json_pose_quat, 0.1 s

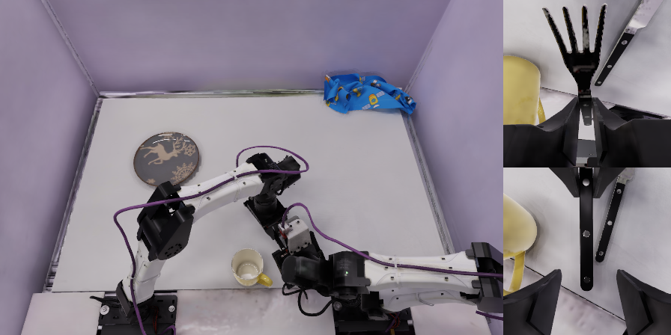R 100 -104 77, 60 33 -73, 50 -87 2, 62. L 179 -55 80, -12 -6 -99, 50 -87 -1, 12. Camera -160 3 980, 52 0 -85, -1 -100 -1
{"right": {"position": [0.100, -0.104, 0.077], "rotation": [0.088, -0.897, -0.241, -0.360], "gripper": 0.062}, "left": {"position": [0.179, -0.055, 0.080], "rotation": [0.015, 0.963, 0.259, -0.069], "gripper": 0.012}}

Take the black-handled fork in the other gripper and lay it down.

{"right": {"position": [0.099, -0.101, 0.075], "rotation": [0.094, -0.897, -0.244, -0.356], "gripper": 0.061}, "left": {"gripper": 0.000}}
